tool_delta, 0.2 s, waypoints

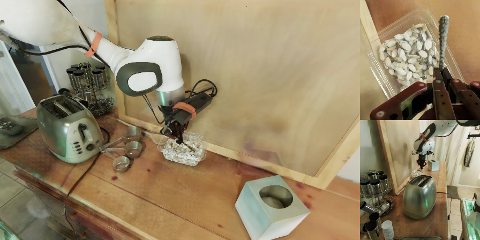R 25 425 475, 21 98 0, -66 15 -73, 6. Camera 544, 4 58 81, 100 -6 0

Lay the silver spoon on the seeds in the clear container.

R506468521501500499494
